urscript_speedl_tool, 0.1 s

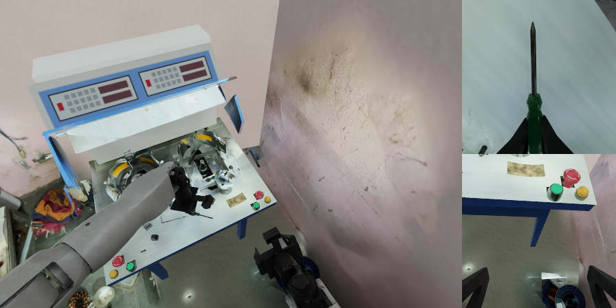R 121 745 230, -23 64 73, 90 -14 41, 89. L -151 811 370, 18 97 -15, -28 -10 -96, 11. Base. Camera 825, 0 78 63, 100 0 0

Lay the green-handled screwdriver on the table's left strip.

speedl(in_tool([0.000, 0.000, 0.000, 0.00, 0.00, 0.00]), a=5) # right
rq_move(2) # right
speedl(in_tool([0.000, 0.000, 0.000, 0.00, 0.01, 0.03]), a=5) # left
rq_move(255) # left
set_base([0.000, 0.000, 0.00])
